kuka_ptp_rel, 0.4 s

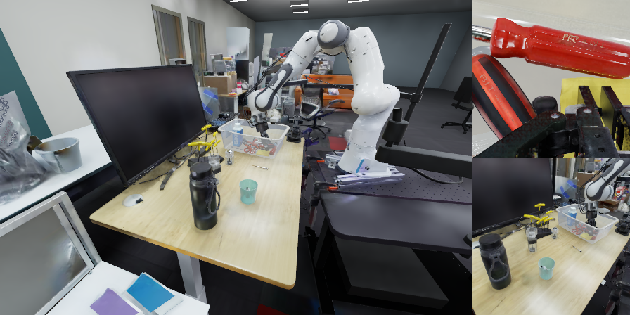R joints -47 31 22 -121 -6 128 -14, 431 -170 29, -31 25 -92, 17 96 21, 11. Camera 452 903 531, 14 -87 -47, -99 -16 0

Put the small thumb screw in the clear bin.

PTP_REL {A1 0.12, A2 0.32, A3 -0.03, A4 0.41, A5 -0.15, A6 -0.44, A7 -0.07}
GRIP(24.4)
